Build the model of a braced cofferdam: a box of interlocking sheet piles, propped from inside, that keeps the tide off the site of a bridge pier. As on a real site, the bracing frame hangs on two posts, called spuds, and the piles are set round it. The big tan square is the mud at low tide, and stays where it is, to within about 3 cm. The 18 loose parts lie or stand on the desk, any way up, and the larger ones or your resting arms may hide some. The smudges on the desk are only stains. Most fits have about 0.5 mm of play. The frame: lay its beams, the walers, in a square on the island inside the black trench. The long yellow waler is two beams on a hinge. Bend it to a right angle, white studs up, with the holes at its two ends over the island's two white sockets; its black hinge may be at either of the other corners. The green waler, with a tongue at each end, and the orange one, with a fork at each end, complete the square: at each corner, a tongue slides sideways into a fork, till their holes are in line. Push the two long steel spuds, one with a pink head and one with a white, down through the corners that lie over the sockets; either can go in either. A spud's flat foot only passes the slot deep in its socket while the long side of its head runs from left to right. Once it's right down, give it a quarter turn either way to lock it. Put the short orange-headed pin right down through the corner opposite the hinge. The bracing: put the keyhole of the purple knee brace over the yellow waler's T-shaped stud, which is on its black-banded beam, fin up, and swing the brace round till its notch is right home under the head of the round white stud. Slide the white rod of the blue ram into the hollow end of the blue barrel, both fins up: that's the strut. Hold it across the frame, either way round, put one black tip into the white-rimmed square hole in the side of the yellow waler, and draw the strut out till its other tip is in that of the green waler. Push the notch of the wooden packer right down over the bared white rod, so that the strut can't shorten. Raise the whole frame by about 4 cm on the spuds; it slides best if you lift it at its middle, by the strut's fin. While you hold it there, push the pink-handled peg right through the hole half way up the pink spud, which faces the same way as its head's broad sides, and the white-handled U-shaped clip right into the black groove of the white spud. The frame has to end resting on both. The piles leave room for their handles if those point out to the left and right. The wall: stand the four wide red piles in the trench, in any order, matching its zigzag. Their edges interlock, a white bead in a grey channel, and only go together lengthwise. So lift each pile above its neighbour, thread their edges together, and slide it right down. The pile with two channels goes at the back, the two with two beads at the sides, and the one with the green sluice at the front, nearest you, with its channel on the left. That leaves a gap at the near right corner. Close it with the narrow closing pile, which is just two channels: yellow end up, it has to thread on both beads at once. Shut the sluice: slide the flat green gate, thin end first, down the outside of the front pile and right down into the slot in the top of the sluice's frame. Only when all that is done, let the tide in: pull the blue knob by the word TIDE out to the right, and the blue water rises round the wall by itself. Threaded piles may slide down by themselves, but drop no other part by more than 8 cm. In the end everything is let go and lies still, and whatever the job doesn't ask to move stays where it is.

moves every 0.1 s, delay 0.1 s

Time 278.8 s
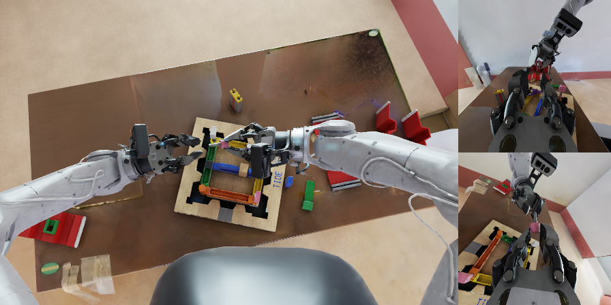C574 R497688309402520508497452587017e591614263 L484689308595476522522498403020e393643253

R518512485493504497490 L498508499481493500500
R524516480490505496490 L499507499484494500500
R526517479490505496490 L501505499487495500500
R525516479491505496490 L501504500488495500500
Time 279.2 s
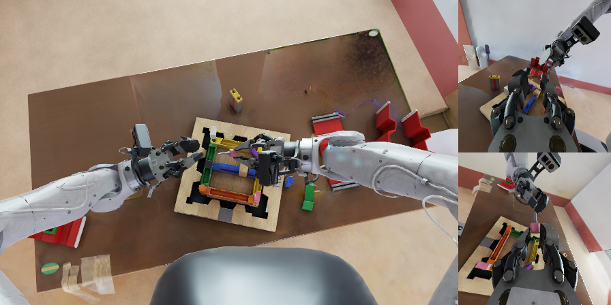C574 R504692303404526510499460592017e595613260 L484692308592483536532475409020e389642249

R526516478490506496490 L500504500488495500500
R526515478490506496490 L500505500488495500500
R526516478490505496490 L500505500489495500500
R525516478490505496490 L501505500489495500500
